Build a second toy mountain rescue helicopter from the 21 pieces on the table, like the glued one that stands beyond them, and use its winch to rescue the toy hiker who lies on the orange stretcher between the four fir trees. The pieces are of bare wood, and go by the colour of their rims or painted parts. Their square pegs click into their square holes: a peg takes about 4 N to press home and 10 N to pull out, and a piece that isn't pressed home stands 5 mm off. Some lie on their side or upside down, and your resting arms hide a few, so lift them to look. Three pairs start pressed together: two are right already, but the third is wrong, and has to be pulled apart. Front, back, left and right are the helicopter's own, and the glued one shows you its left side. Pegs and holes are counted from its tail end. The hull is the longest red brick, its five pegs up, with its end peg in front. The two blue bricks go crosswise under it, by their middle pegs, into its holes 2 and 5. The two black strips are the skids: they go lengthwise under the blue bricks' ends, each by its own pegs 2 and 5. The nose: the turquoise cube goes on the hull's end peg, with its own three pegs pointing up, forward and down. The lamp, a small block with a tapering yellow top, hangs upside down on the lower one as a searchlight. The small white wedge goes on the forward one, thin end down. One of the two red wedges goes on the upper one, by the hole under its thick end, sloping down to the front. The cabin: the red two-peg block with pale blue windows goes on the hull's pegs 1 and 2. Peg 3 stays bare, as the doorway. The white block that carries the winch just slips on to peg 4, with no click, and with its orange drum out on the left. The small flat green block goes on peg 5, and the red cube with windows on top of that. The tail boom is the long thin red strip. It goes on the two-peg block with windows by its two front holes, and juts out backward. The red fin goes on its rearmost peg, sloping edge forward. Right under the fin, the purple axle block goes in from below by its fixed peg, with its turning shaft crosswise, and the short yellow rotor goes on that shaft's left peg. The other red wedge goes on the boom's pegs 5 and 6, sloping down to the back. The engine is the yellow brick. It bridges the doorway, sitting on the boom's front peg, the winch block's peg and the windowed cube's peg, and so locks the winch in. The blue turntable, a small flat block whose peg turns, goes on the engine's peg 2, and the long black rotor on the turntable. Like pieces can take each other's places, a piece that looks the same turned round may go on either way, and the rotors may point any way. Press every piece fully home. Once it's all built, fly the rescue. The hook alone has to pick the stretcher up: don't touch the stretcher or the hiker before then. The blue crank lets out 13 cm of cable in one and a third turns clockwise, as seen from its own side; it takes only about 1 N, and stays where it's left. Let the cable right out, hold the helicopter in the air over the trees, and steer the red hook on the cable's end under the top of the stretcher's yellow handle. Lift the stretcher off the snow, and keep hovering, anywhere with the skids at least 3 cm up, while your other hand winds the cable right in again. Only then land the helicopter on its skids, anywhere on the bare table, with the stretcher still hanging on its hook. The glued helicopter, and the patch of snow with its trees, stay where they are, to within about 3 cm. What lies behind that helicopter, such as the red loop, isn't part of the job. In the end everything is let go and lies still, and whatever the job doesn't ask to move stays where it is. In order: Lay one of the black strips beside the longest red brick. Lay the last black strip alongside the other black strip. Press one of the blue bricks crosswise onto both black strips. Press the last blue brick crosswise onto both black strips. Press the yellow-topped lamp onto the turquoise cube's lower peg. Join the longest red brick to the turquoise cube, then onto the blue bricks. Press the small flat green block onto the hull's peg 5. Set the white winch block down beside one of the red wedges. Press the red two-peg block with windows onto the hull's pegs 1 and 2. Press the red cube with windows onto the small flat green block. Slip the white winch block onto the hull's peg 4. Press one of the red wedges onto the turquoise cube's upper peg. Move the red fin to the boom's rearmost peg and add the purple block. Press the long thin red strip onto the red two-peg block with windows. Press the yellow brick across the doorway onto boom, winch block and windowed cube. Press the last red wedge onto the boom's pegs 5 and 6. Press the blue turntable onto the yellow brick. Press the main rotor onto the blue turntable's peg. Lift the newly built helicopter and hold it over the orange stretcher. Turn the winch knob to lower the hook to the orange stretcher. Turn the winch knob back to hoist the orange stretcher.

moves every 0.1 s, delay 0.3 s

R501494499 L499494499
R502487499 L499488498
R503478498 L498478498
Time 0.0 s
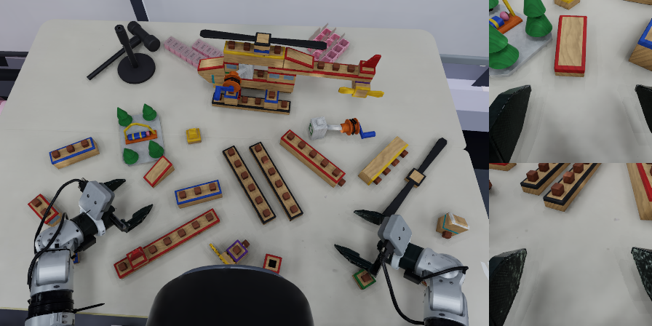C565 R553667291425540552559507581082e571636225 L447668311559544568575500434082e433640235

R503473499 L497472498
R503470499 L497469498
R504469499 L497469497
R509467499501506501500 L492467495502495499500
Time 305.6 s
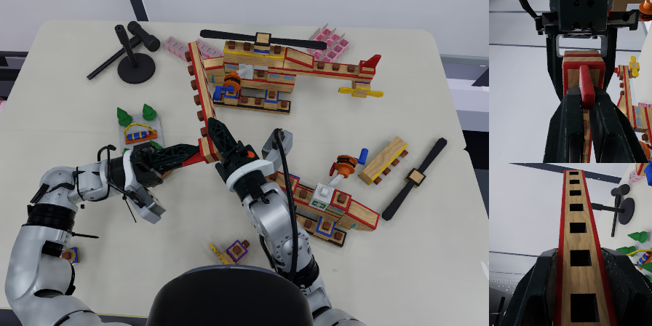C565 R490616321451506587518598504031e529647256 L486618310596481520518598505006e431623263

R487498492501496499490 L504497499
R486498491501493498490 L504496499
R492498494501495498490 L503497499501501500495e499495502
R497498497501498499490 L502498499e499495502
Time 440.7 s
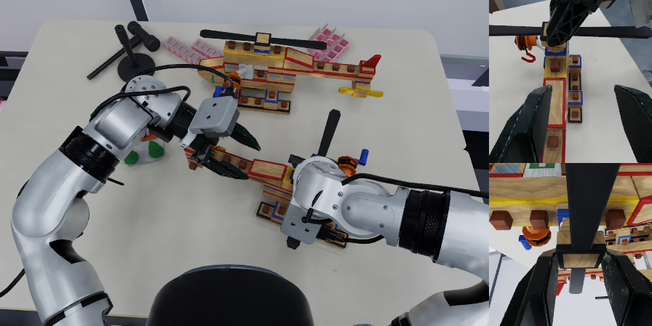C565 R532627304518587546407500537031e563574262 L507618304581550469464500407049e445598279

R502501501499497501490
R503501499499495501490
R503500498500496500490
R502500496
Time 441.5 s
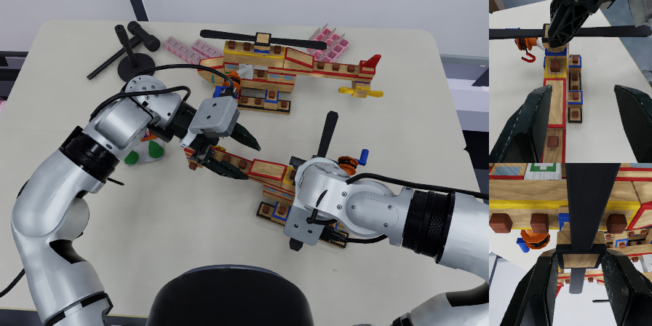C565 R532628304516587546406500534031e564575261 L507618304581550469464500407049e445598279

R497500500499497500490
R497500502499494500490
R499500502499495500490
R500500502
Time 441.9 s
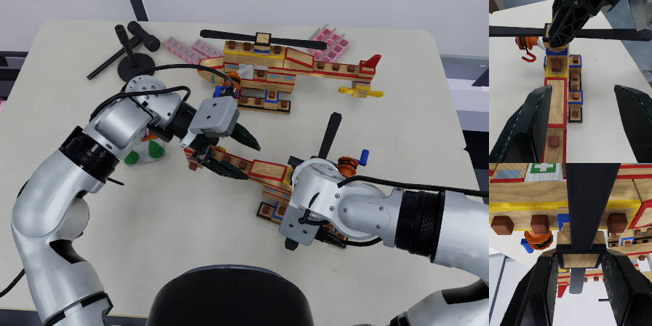C565 R532628303520587545408501539031e563574262 L507618304581550469464500407049e445598279

R501501499499500501490
R500501498499501501490
R500501498
R500501498
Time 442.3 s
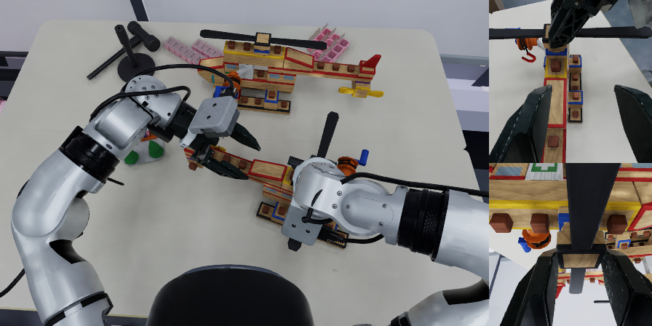C565 R532628304518587545406502535031e563574262 L507618304581550469464500407049e445598279

hold
hold
hold
hold
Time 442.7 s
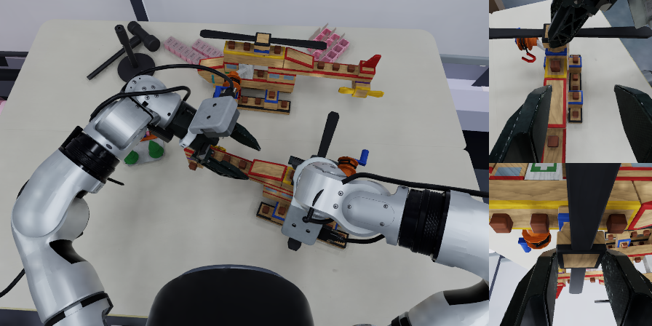C565 R532628304518587545407501536031e563574262 L507618304581550469464500407049e445598279

hold
R500505498
R500509497498500500490
R501512496497500499490
R502514495496500499490
R502512495497500500490
R502510495497499501490
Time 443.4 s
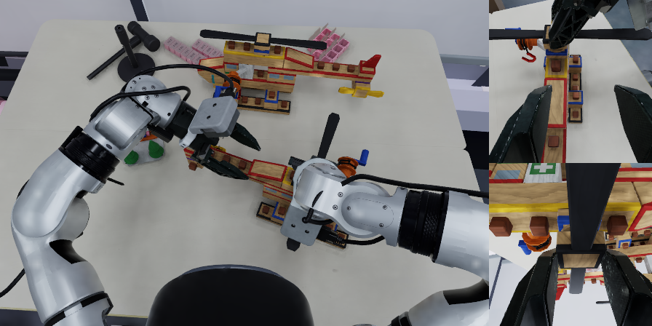C565 R532629304518588545407500537031e563575262 L507618304581550469464500407049e445598279

R503510495497499498490
R502510494497499495490
R502510495494500496490
R502509495492499499490
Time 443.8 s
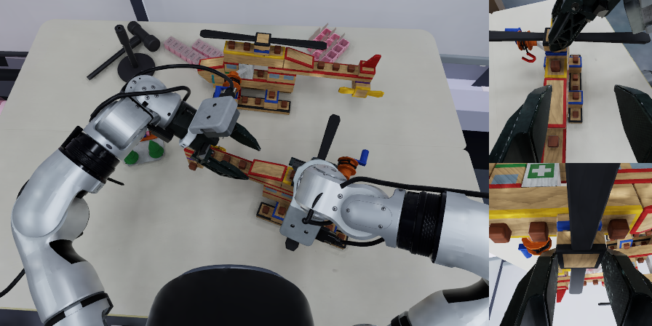C565 R532630304517587545407498538031e563575262 L507618304581550469464500407049e445598279

R502510494493499500490
R502510494496499500490
R502506497499500500490
R501502501501500500490
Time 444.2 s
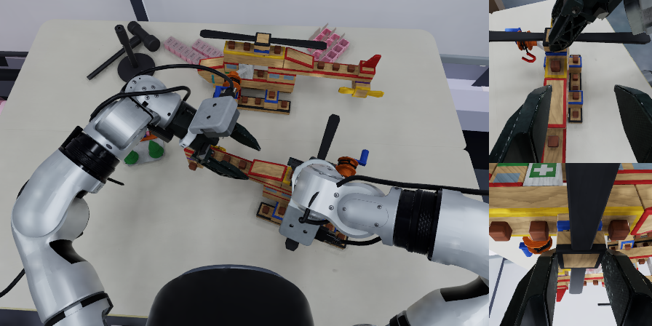C565 R532630304519588544407501538031e563575263 L507618304581550469464500407049e445598279

R501499502502499500490
R500497503
R500498502
R500499502
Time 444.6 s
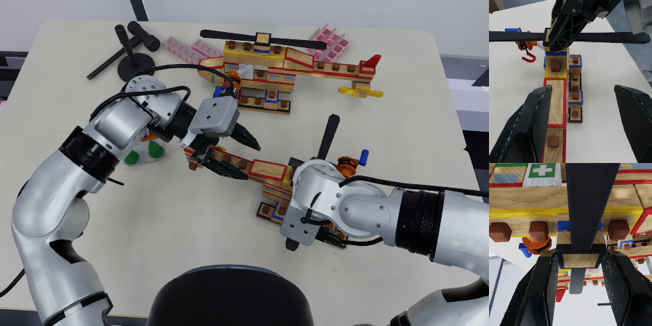C565 R532630304518587545407500537031e563575262 L507618304581550469464500407049e445598279

R500498502
hold
hold
hold
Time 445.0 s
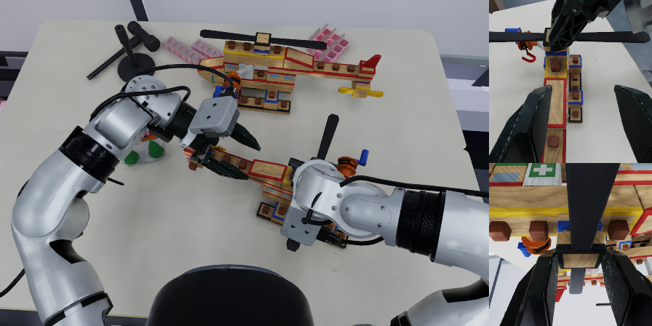C565 R532630304518588545407500536031e563575262 L507618304581550469464500407049e445598279

R500499501501500500519
R500499501501500500519
R500499501501500500516
hold
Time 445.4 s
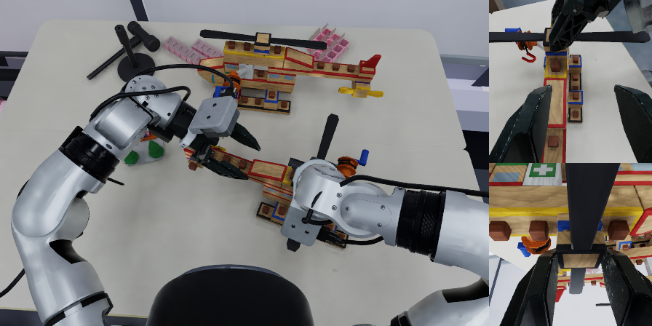C565 R532630304518588545407500536032e563575262 L507618304581550469464500407049e445598279

hold
hold
hold
R499495496
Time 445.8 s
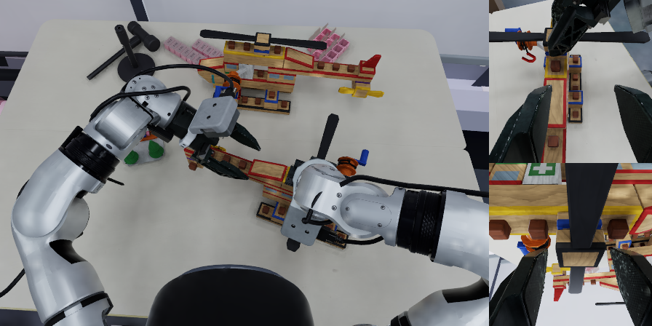C565 R532629304518587545407500536049e563575262 L507618304581550469464500407049e445598279

R498489493
R497482488499501500500
R497478486498502501500
R501472484496506506500 L509508501502500504500
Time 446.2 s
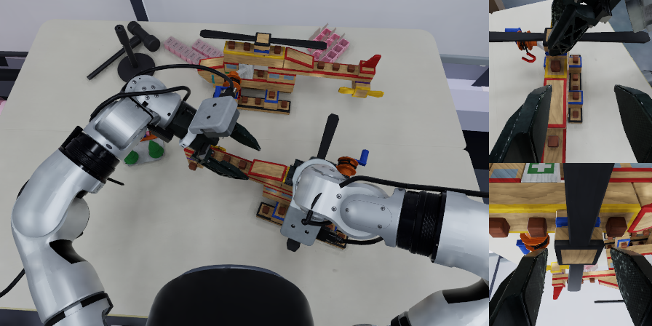C565 R532628304518587547407500535049e563574261 L507618304581550469464500407049e445598279

R507468483495510511500 L519515502503500507500
R506477489495509509500 L516514502502500507500
R506485492495508509500 L518518504503500509500
R507488493494509509500 L523522506504499511500
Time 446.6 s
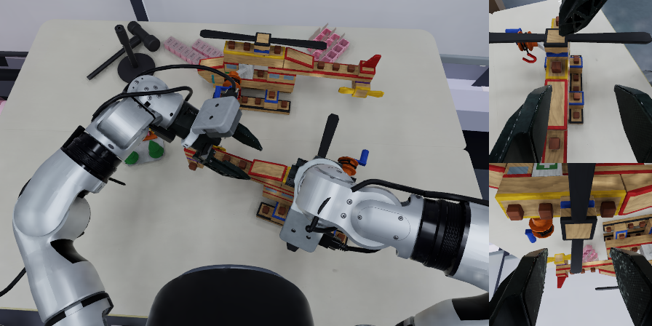C565 R532619300517587546408497540049e565572257 L509619304580551469464500407049e446598280

R508487494495510511500 L525524506504499512500
R507492494494511512500e505500489 L523525507504498513500
R507496494493514514500e506502488 L524525507504498513500
R508503494492516516500 L516518506503498509500
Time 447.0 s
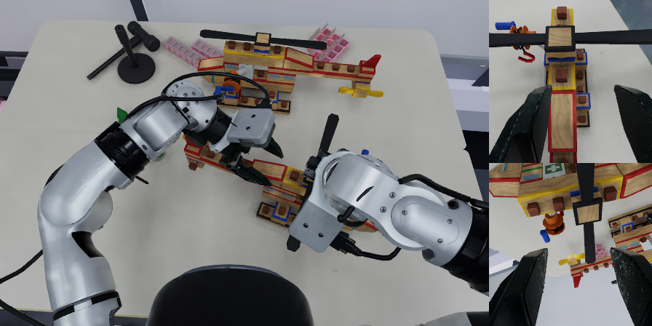C565 R535612297511591541414488550049e569573252 L517625304573560469461500408049e453598282

R508508494491517517500 L505509506502498505500
R507507495492517517500 L498503506501498502500
R507507494492516517500 L499502503
R507507494492516517500 L499501502
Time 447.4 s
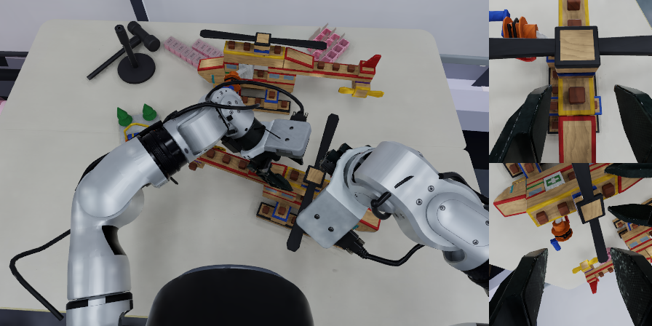C565 R537611295502594535426478564049e571574248 L525632304566570472462499408049e462598284

R507507494492516517500 L499501501
R506508494492516516500
R506508494492515516500
R505508494493514515500
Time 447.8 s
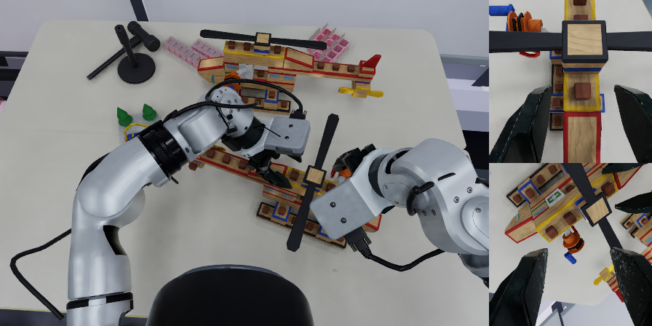C565 R540612293489595530446469578049e575579245 L525632305566570473463499407049e463598284

R505507495493514514500
R504506495493513513500
R504506495493512513500
R504506495494511513500
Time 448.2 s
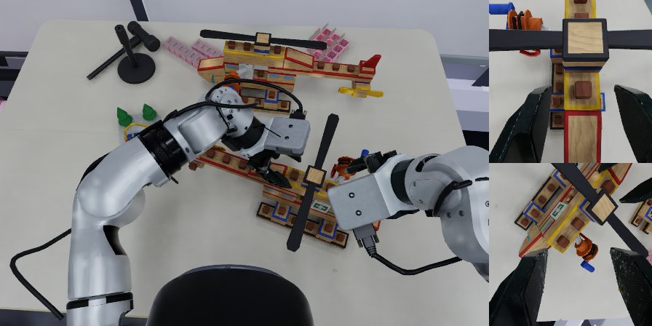C565 R542614292476593528468466588049e577583242 L525632306565571473463499407049e463598284

R504506495494511513500
R504506495493512513500
R504506495493513514500
R505506495492514515500
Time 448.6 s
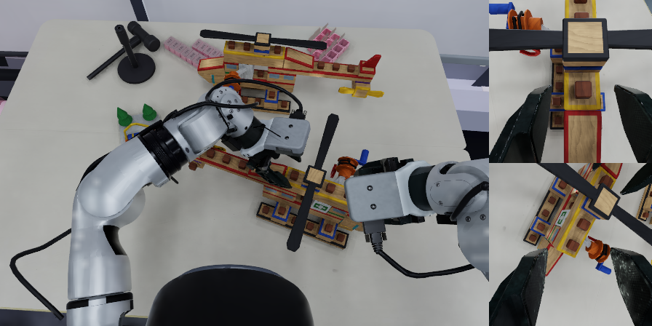C565 R544615291466590527488467594049e579587239 L525632306565571473463499407049e463598284

R506506494492515516500
R506507494492515516500
R506507495493515516500
R506511494493515516500
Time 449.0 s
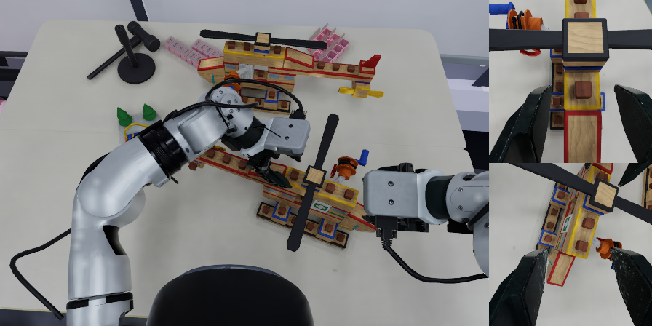C565 R546617289455585529509472596049e580592235 L525632306565571473463499407049e463598284

R507515494492515516500
R508524493493513515500
R507527493494510512500e492476474
R503518496499507510500
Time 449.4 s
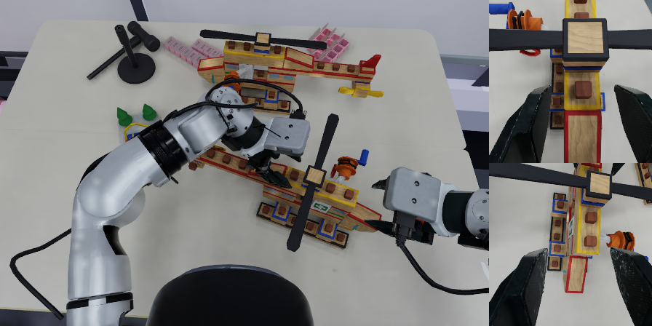C565 R549619288445576534532482593049e580597230 L525632306565571473463499407049e463598284

R496496508507502508500
R495490509508499506500
R497493505505499503500e498493500
R498498501e498494500
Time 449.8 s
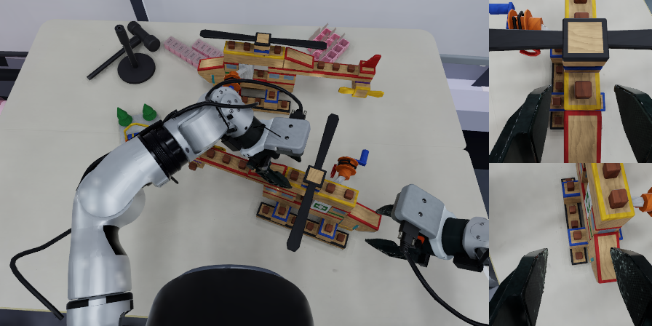C565 R553631284441574532547499588049e578592223 L525632306565571473463499407049e463598284

R497497501
R497495502
R498497500
hold
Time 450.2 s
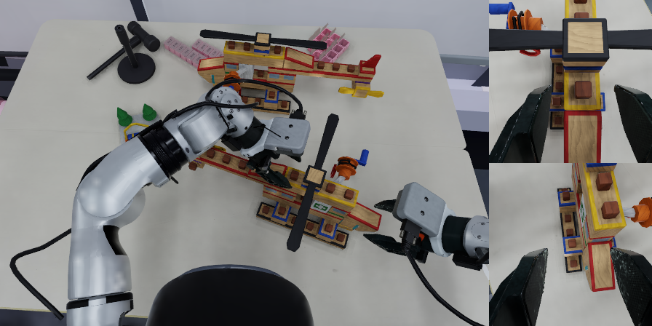C565 R552630285439571535546496589049e578590223 L525632306565571473463499407049e463598284

hold
hold
hold
L503504499
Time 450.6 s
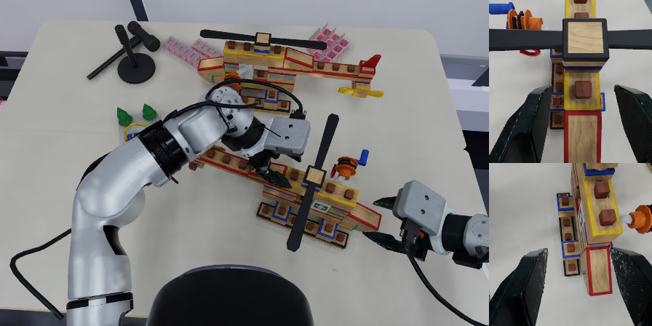C565 R551629286438570536546495589049e578590223 L525632306565571473463499407049e463598284

L507508498501500501500
L510511496
L510514496501499501500
L509514495
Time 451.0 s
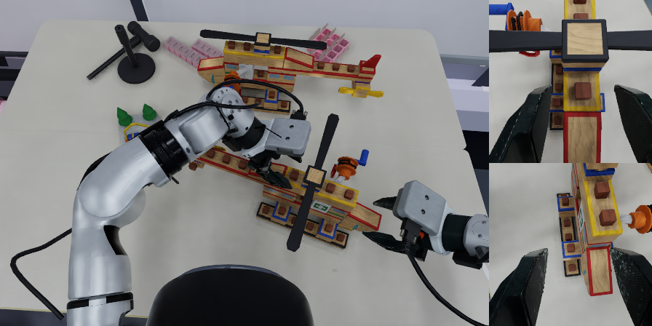C565 R552629286438570536546496589049e577589223 L526633305565571473463499407049e463598285

L509513496
L506509497
L505508497
L504508499
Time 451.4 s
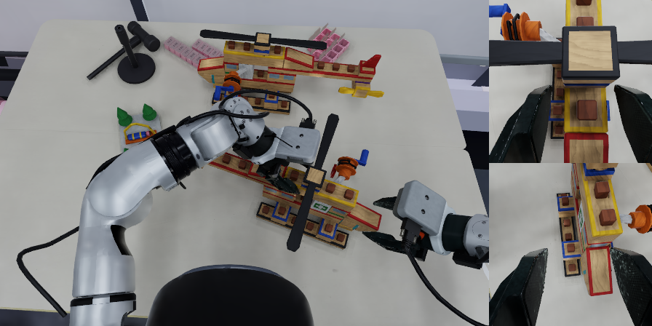C565 R552629286438570536546496589049e577589223 L529636304565572475463501407049e465600285

L505510497
L503507498
L503507499
L504507498
